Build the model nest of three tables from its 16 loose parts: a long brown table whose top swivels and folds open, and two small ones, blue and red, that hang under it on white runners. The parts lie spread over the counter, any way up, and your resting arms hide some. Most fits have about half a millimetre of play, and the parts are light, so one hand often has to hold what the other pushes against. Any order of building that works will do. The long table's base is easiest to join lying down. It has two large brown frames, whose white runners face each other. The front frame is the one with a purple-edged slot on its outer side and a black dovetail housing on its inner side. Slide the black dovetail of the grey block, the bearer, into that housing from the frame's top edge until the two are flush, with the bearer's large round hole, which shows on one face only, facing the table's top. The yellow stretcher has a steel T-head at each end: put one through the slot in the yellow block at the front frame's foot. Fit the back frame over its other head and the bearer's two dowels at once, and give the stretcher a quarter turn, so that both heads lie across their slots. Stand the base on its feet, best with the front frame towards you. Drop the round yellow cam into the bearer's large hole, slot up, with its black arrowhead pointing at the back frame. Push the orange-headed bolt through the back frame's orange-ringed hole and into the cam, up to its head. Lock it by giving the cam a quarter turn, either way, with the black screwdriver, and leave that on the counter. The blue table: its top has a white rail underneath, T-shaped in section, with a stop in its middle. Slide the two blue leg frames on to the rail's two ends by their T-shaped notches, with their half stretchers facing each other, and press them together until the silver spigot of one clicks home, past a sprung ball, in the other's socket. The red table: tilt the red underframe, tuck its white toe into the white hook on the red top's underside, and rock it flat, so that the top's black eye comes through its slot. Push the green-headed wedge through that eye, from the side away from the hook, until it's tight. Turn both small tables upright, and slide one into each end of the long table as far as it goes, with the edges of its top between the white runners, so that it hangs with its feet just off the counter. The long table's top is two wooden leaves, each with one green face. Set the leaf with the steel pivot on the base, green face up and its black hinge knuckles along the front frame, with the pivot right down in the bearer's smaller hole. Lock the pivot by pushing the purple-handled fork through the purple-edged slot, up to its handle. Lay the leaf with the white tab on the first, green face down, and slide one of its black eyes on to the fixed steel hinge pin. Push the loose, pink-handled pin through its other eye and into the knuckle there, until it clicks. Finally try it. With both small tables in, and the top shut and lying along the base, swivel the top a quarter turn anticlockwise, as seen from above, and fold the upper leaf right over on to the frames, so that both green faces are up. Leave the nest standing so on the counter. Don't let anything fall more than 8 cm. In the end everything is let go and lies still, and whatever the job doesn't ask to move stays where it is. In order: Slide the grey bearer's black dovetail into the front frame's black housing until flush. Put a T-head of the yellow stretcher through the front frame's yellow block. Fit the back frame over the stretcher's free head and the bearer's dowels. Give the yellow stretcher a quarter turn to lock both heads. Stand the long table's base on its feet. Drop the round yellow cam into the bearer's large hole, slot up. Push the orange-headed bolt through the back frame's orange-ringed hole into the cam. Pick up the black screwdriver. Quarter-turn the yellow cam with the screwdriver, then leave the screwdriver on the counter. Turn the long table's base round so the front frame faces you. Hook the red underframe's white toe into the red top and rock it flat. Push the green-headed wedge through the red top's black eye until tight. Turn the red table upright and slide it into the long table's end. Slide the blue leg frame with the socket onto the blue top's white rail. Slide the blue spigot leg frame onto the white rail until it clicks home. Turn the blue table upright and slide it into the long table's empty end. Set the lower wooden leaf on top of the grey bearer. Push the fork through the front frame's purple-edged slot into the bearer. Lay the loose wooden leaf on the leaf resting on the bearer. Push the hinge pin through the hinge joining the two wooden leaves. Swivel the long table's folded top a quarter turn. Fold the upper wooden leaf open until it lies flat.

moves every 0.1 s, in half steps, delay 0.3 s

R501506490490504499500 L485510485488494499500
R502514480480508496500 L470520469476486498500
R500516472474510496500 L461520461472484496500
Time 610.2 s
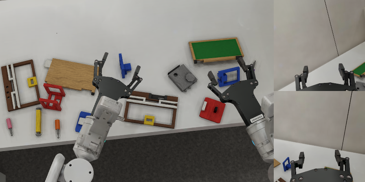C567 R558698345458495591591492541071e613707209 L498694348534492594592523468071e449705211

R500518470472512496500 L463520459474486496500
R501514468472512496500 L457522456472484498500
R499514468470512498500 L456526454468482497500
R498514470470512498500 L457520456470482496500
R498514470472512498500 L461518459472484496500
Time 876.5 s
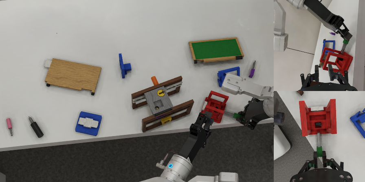C567 R580759334469594512537501593011e630654263 L555744331554508584529592472022e464688250

R498498504 L500504506528508524500
R498498504 L502508504522506520500
R500498502 L500512504515504515500
L502512502513504511500e515514489
L502514500513502511500e517518487
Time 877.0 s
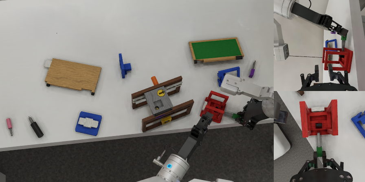C567 R579759334469594512537501593011e629655263 L555745331558502581510599490022e467688250

L500510502505500506500
hold
hold
hold
hold
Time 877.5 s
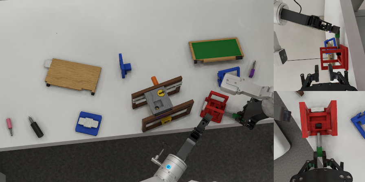C567 R579759334469594512537500593011e629655263 L555748331560500580501600500022e470690249

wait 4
L509500513
L516500521
L516498519
L511500517
L507502515
L507500513
L507500511
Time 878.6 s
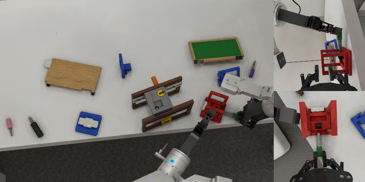C567 R579759334469594512537500593011e629655263 L558747335561500579500600500022e474690250

L509502511
L507502511
L505502508
L502502504498498500479e501508492
L500502500498498500479e497508492
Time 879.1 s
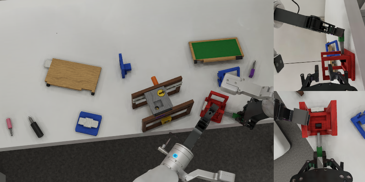C567 R579759334469594512537500593011e629655263 L560747338561500579500600500022e479690249

L494502502498496498489
L494502502
L496502500
hold
hold
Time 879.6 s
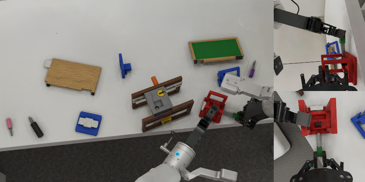C567 R579759334469594512537500593011e629655263 L561747339560500580500600500006e480691249

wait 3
R494500503500498500490
R490500505
R490500505
R490502505500498500490
R487502507
R489502507
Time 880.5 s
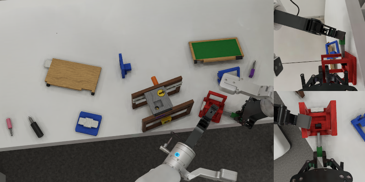C567 R578759335469594512536501593011e629655264 L561747339560500580500600500006e480691248

R496502504
hold
hold
hold
R498502498502500500490
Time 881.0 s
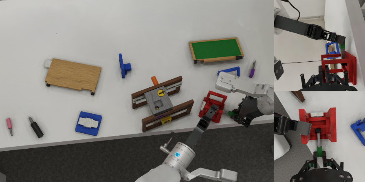C567 R576759336468594511535500594011e627655265 L561747339560500580500600500006e480691248

hold
R498500500
R496500504
R494500502
R494500502
R496500502
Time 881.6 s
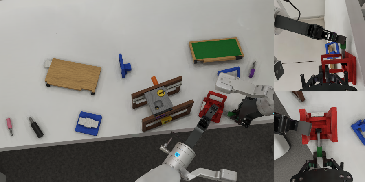C567 R576759336469594512535500594011e627655265 L561747339560500580500600500006e480691248

R496500502
hold
R498502500
R498502500
R496500500
